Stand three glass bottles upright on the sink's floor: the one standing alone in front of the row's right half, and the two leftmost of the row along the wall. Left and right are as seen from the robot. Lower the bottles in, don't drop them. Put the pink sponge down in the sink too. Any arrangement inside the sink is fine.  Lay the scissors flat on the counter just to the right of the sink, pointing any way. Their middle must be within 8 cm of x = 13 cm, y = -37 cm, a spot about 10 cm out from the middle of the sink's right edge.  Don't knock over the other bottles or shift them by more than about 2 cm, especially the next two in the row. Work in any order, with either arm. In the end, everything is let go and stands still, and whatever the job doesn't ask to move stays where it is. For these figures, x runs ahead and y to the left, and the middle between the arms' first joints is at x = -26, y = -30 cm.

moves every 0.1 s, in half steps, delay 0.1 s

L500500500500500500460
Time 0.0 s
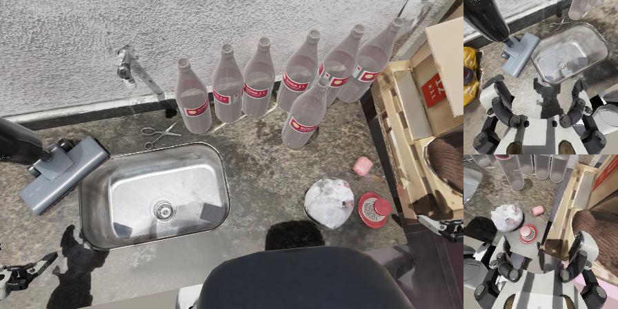C573 R614679281462558572587498548121e612682173 L392674257524559577596500471120e418677153

L500498500500500500460
L500498500500500500460e495478484
L500498500500500500460e495478484
L498504496498500500465
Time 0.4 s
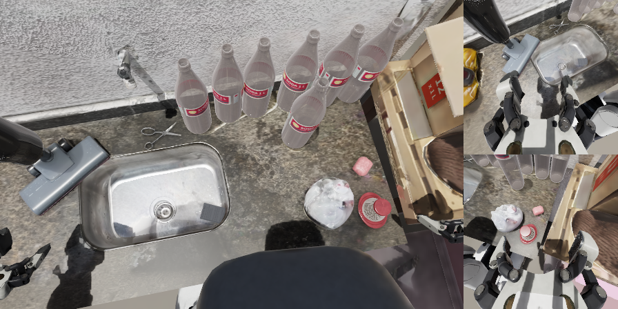C573 R614679281462558572587498548121e612682173 L393673258524558578596500471069e418676152

L498500498500500500480
L500498500500500500494
hold
hold
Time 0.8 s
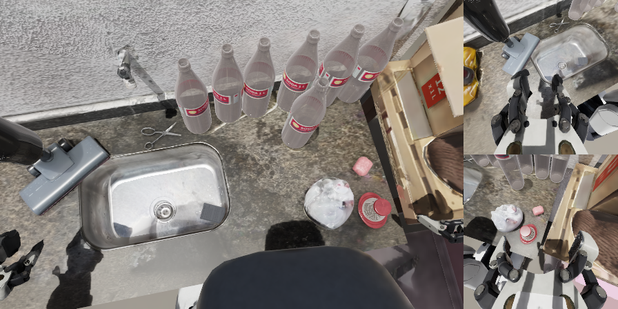C573 R614679281462558572587498548121e612682173 L392674257524559577596500471042e417675151

hold
hold
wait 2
L500504504e500504502
L499512510500498496500e499510510
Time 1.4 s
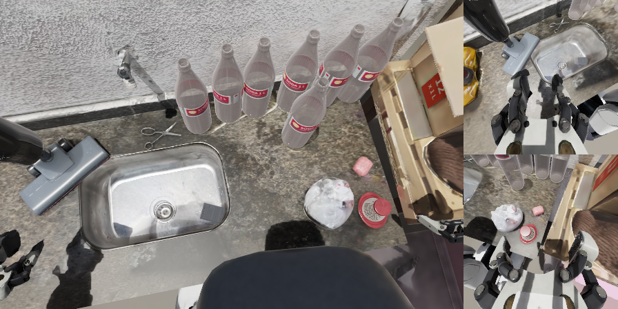C573 R614679281462558572587498548121e612682173 L392674257524559577596500471042e417675152

L500522522501498492500e499520520
L502536534499498488500e496528532
L509546547497498484500e495534542
L516554557495500484500e492538552
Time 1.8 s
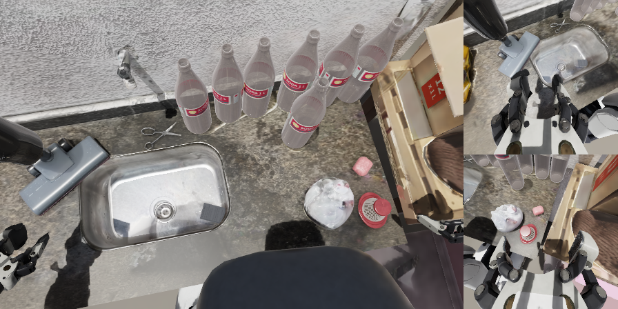C573 R614679281462558572587498548121e612682173 L392680262526558577596494473042e417679156

L525560570493502483500e492540562
L537564581493504483500e493542572
L550566590491506485500e492540580
L562568596489510487500e492536588
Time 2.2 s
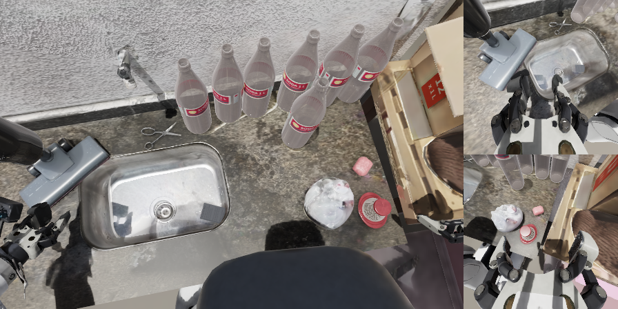C573 R614679281462558572587498548121e612682173 L397693276532560573595483473042e415686168

L573564599487512491500e492530594
L581558600484514495500e493524596
L587550598486516501500e493516600
L586544594485516507500e493508598
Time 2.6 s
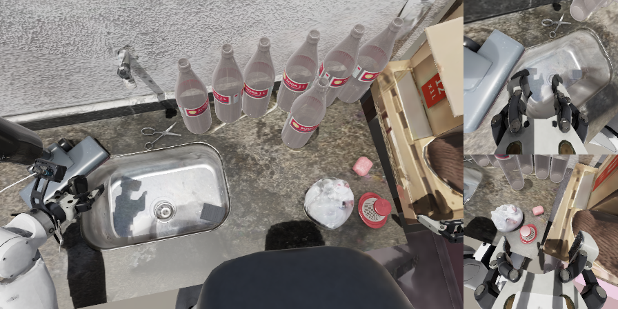C573 R614679281462558572587498548121e612682173 L411706296540566564592475469042e414692186

L584538588485516513500e495502596
L579532580487516519500e496494594
L571524571489514521500e496490586
L558520564490512523500e496484580
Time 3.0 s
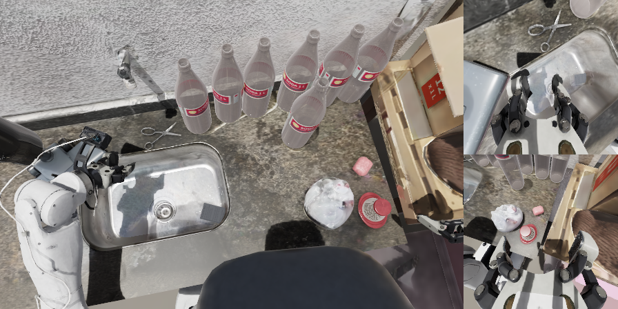C573 R614679281462558572587498548121e612682173 L426714312537576553591482462042e413692205

L546514557494512526500e497482572
L535510549494510526500e498480564
L527506540496508522500e498480554
L516502533499506520500e499482542
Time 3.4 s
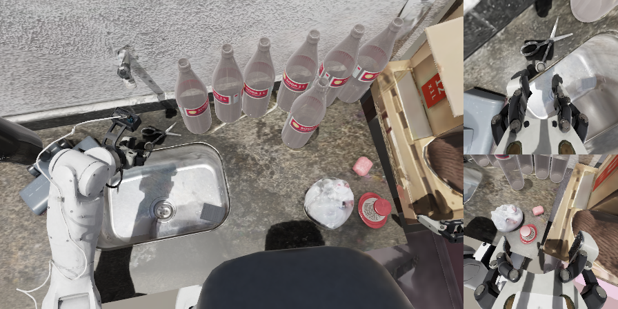C573 R614679281462558572587498548121e612682173 L435718324525585546590497456042e412688219

L510500523499504516500e500486532
L507498515499502510500e499490520
L502500506e499496510
hold
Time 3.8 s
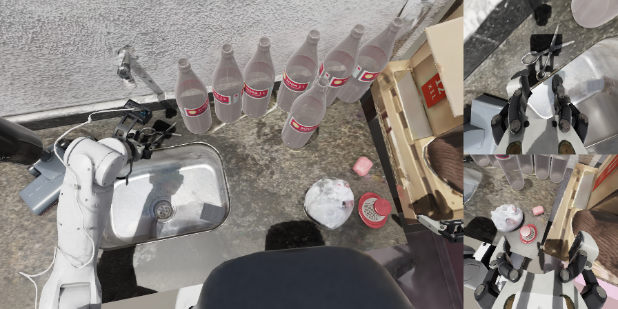C573 R614679281462558572587498548121e612682173 L437718327519587546589504455042e412686224

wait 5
L502502500
L502506498
L504508498e478484496
L504510496e470480496
